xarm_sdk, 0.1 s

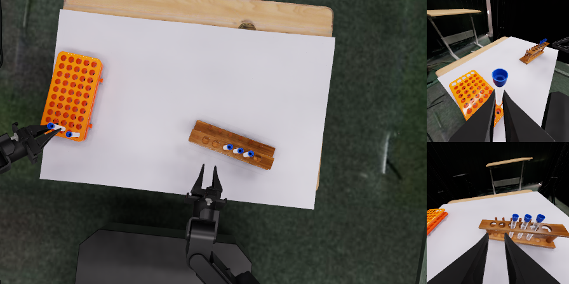R 445 -117 139, 95 1 -31, -4 -99 -13, 28. L 503 281 176, 56 -72 -40, -78 -62 1, 11. Camera 469 -128 1507, 4 1 -100, 12 -99 0
right.set_servo_cartesian([445.4, -116.8, 138.9, -157.7, -70.3, -23.2])
right.set_gripper_position(234)
left.set_servo_cartesian([503.2, 281.3, 176.1, 178.0, -66.6, -49.9])
left.set_gripper_position(94)

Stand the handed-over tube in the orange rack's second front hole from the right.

right.set_servo_cartesian([455.0, -150.0, 120.7, -157.0, -69.7, -33.1])
left.set_servo_cartesian([501.7, 289.9, 139.4, 176.6, -65.7, -47.0])
left.set_gripper_position(43)
